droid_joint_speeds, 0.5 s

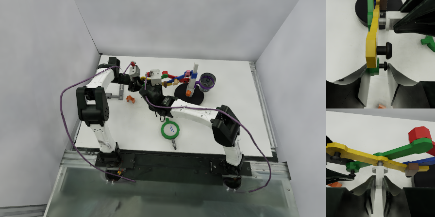R joints 63 117 95 -7 52 23, 361 115 197, 95 11 -30, 12 -99 2, 12. L joints 3 109 84 -53 70 78, 387 182 161, 13 -93 -34, -99 -13 -1, 27. Camera -159 42 930, 47 3 -88, 6 -100 0

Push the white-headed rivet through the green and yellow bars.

[-0.04, 0.02, 0.04, 0.02, -0.02, 0.00, 1.00, 0.00, 0.00, 0.00, 0.00, 0.00, 0.00, 1.00]
